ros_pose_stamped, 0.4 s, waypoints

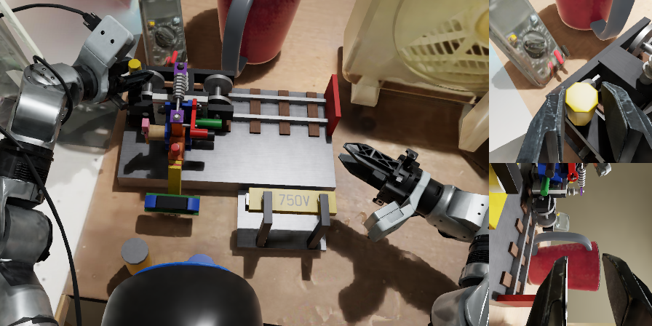R 311 -214 143, 55 83 -1, 1 0 100, 25. L 474 82 113, 61 -61 -51, -72 -69 -3, 24. Camera -3 -2 716, 46 -10 -88, -5 -99 9
right_pose: {position: {x: 0.3108, y: -0.2140, z: 0.1425}, orientation: {x: 0.208, y: 0.678, z: 0.676, w: 0.200}}
right_gripper: {position: 0.0254}
left_pose: {position: {x: 0.4736, y: 0.0820, z: 0.1132}, orientation: {x: 0.796, y: -0.348, z: 0.460, w: 0.182}}
left_gripper: {position: 0.0243}

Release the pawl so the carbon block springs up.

right_pose: {position: {x: 0.3108, y: -0.2139, z: 0.1424}, orientation: {x: 0.208, y: 0.678, z: 0.676, w: 0.200}}
right_gripper: {position: 0.0264}
left_pose: {position: {x: 0.4660, y: 0.0082, z: 0.1141}, orientation: {x: 0.791, y: -0.351, z: 0.458, w: 0.202}}
left_gripper: {position: 0.0238}
